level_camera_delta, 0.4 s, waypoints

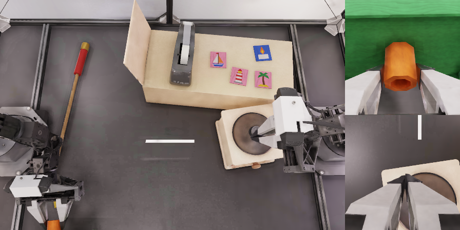R 194 544 123, -57 82 0, -1 -1 100, 0. L -284 710 -64, 6 38 -92, -100 1 -6, 32. Camera 795, 1 95 30, 100 -1 0

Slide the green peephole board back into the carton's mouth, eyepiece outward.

R500500500500500500500 L567482639495443502481
